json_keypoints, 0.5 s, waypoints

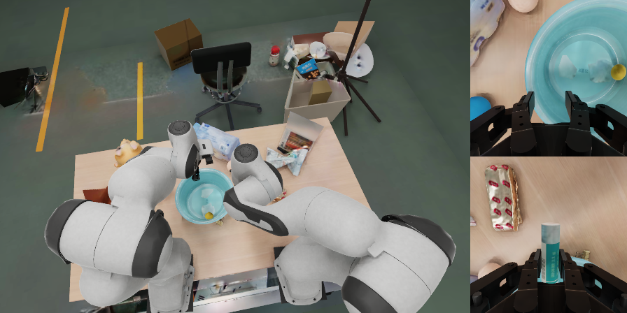R 241 -56 174, 0 0 -100, -89 46 0, 21. L 360 131 144, -1 -2 -100, -99 -15 2, 40. Camera -123 -5 1179, 46 -3 -89, -7 -100 -1
{"right": {"points": [241.7, -56.2, 294.0, 259.6, -65.9, 173.9, 222.9, -46.9, 174.0]}, "left": {"points": [361.6, 133.0, 264.1, 330.3, 126.1, 144.6, 389.6, 135.3, 143.6]}}

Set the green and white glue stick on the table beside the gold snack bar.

{"right": {"points": [234.9, -82.1, 179.5, 245.0, -85.4, 59.6, 226.5, -77.5, 59.5]}, "left": {"points": [336.5, 115.4, 263.4, 316.7, 111.4, 143.4, 355.7, 120.2, 143.3]}}
